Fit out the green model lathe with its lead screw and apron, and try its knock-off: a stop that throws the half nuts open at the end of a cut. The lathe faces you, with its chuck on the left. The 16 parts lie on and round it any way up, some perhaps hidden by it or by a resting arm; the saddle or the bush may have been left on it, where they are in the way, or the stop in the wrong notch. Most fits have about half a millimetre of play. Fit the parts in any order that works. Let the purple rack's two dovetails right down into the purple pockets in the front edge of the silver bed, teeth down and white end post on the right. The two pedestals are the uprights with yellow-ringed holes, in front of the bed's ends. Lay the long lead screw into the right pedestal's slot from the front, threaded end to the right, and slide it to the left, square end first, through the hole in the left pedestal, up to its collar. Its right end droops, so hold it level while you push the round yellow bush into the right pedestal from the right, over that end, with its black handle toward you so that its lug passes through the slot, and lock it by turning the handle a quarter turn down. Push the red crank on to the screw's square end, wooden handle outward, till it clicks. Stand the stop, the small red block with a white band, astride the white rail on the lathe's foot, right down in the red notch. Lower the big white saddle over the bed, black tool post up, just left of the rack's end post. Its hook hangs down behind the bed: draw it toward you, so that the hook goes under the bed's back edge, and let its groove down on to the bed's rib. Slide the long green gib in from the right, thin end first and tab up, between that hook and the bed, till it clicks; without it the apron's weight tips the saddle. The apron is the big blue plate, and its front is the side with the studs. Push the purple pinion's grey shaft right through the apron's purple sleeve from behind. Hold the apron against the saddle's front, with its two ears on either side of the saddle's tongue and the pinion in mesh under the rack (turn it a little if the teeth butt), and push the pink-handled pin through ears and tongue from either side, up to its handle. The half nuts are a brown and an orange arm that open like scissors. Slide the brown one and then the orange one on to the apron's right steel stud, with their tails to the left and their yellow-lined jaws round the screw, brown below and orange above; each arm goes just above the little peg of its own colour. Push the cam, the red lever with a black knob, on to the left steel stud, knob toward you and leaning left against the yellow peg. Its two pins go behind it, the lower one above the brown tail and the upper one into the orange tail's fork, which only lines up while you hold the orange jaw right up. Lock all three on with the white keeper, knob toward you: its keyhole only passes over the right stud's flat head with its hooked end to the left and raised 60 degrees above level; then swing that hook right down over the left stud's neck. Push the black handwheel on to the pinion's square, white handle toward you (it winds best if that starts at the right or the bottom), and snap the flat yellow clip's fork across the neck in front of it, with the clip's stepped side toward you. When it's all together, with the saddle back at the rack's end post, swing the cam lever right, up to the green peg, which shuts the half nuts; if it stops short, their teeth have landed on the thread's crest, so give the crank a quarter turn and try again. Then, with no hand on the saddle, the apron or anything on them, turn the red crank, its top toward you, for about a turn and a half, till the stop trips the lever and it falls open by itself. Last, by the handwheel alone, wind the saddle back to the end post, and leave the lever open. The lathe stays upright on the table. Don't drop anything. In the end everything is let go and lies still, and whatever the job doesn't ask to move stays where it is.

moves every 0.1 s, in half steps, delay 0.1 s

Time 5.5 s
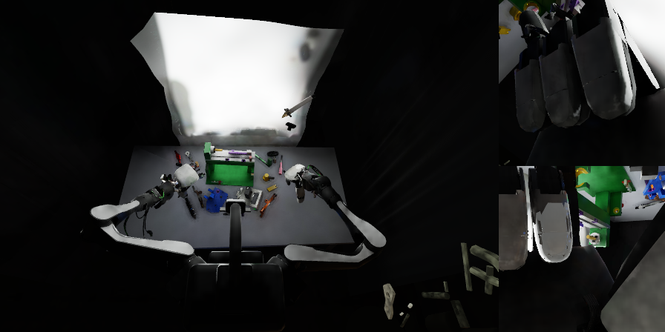C560 R566788384469586459533470411096 L439784393545589492565473571094

R566486457474498494500 L456484551523510508500
R562488455474498496500 L458486549521510508500
R538494473484500499500 L456486551523512510500
R515498489494502500500 L452482554525512510500
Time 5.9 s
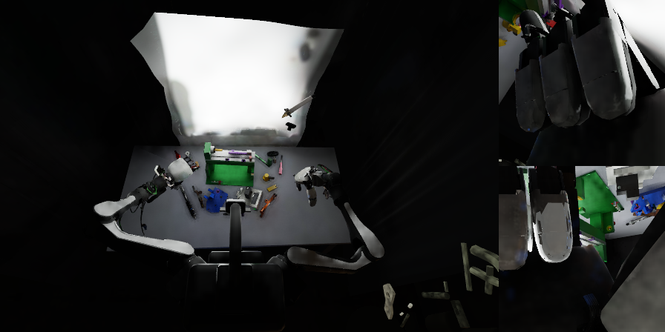C560 R577786377473580447533456417096 L432781403540592503572466561094

R504500498 L456484549521510508500
L456486549521510510500
L456484553523512510500
L460486545519510508500
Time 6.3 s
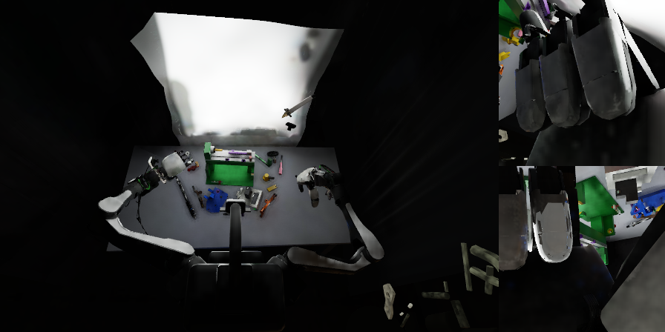C560 R578786377473580447532455417096 L424777412536592514578462549094

L458486547521510508500
L460488547521512510500
L460488545519510508500
L476494528512506505500
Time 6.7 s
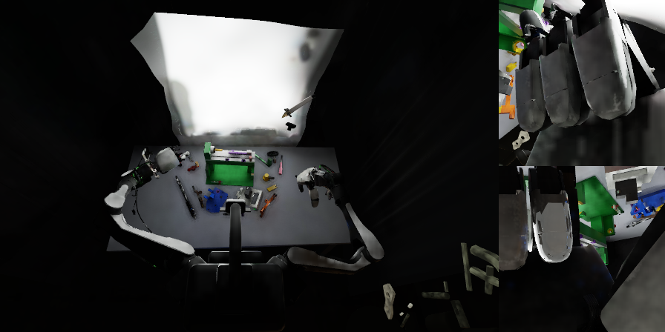C560 R578786377473580447532455416096 L416773421532591525583460538094

L480496523510506505500
L482496521510506505500
L482496521510506503500
L484496519508504503500
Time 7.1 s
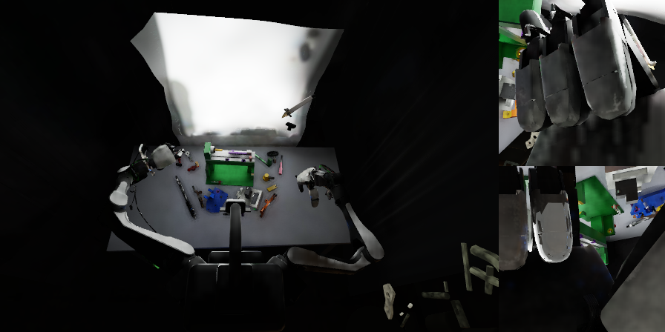C560 R578786377473580447532455416096 L413772425531590530586459532094

L487500515506504502500
L489500511506504502500
L491500509506504502500
L491500509
